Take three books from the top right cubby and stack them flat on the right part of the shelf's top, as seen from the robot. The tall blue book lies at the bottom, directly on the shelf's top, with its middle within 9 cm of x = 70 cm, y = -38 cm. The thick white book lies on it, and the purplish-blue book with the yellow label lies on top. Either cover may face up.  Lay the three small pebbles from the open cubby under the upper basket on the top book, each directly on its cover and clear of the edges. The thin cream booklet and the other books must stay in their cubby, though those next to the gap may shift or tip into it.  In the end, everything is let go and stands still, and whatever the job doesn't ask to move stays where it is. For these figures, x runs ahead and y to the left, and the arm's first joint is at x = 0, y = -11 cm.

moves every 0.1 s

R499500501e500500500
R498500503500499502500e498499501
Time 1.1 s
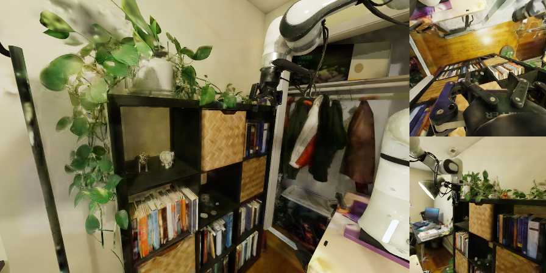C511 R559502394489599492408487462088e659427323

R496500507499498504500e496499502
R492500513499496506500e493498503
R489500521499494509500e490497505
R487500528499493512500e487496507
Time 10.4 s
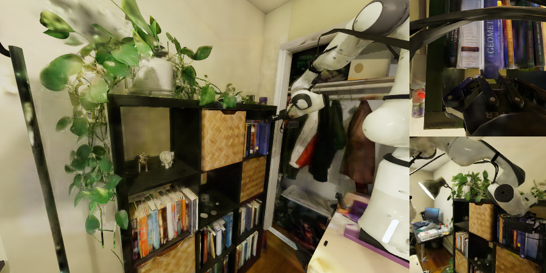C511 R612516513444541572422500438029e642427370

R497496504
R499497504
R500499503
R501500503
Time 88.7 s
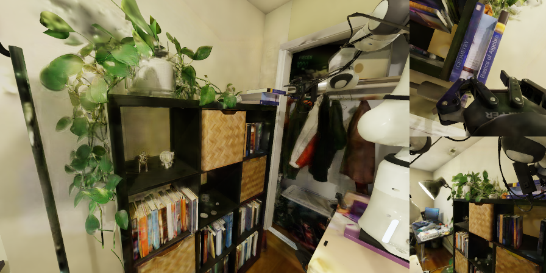C511 R637461508418510557470409472063e650425361

R505507499555496459519
R506505501557495458511
R506502501557495458519
R506501501558495458510
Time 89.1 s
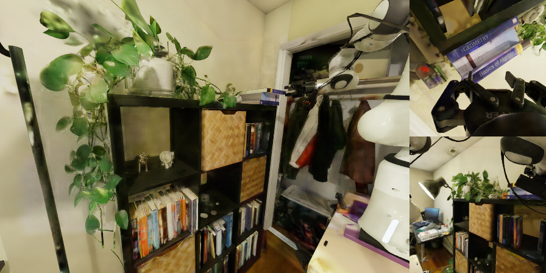C511 R637462507418510557446450432079e650425361

R492502498537500465509
R478504494517507472500
R464505490502513477500
R456502485497515480500
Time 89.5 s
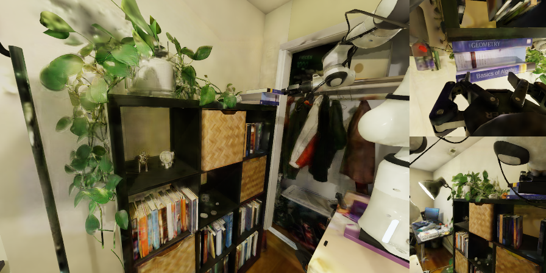C511 R631464508425521563434491425088e647424355

R466500484496512486500
R475501492495511490500
R485503503494510492500
R490505511494510493500
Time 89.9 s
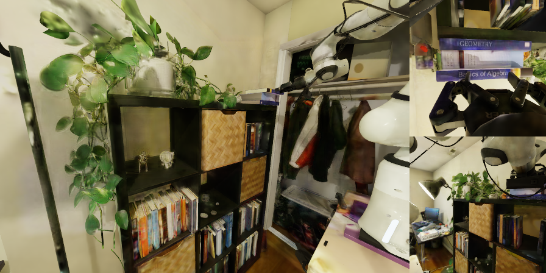C511 R622463506435531569427498432088e643423347

R489504514495509495500
R489502516496507496500
R490500516496506497500
R491498517496505498500
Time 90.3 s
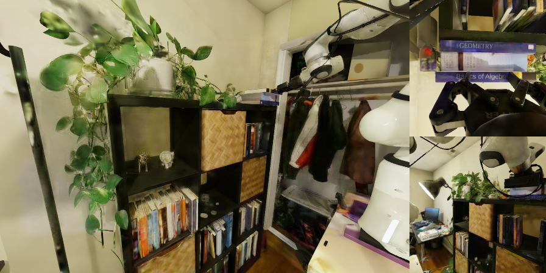C511 R620465507441537572423500436088e642423346

R492498518497505498500
R491498519497505498500
R492498520497505498500
R494499519498504499500
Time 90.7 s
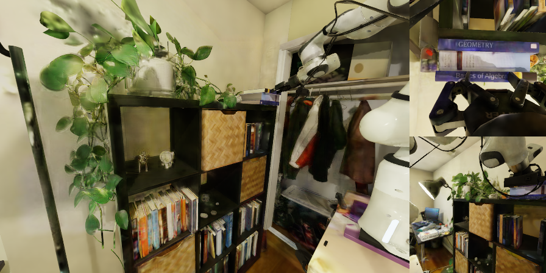C511 R618464509444540572421501438088e641423347

R496499517498503500500
R498499515499503501500
R499499514499503501500
R499499513499503501500
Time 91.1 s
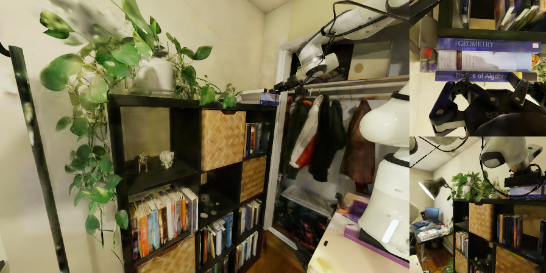C511 R617465510444541572421501438088e641423348

R499499513499503501500
R499499512499503501500
R500499509
R501499505
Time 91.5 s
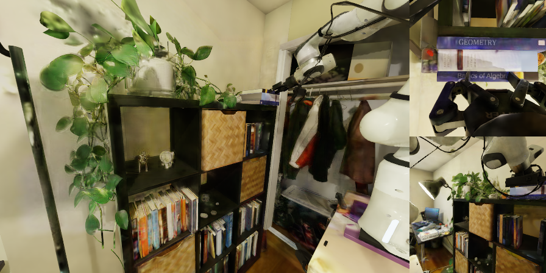C511 R617464513446541573420500440088e641423351

R501499502
hold
R501499498
R501499498
R501500497
R500500497
R500500497
R500500497
R500500497
R500500497
R503506483494499496500
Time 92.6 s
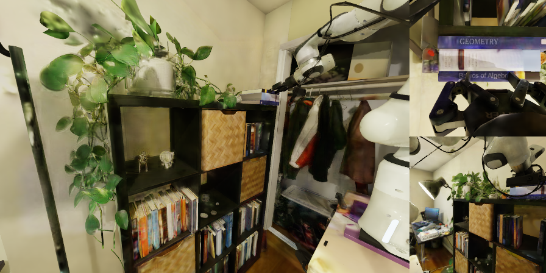C511 R617464514446541573419500441088e641423351

R506513470489499492500
R506514466488500492500
R502521460486500492500
R497530457485499493500
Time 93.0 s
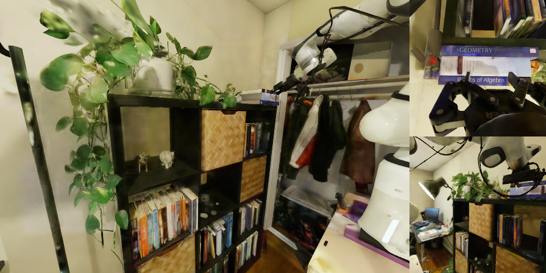C511 R618468507451554569419501442088e641423347

R495533461486499494500
R492538465487499496491
R489542468487500496491
R487545470487500497493
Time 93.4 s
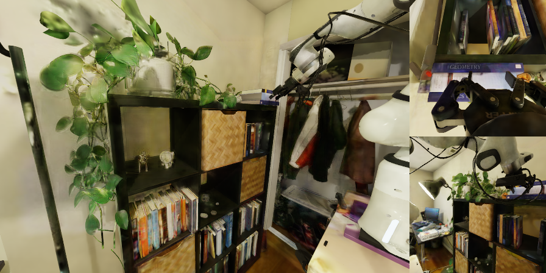C511 R614478500454564562419499441079e639423343

R485547471487500497494
R485546472488500497494
R487545473488500496495
R487545474488501496495
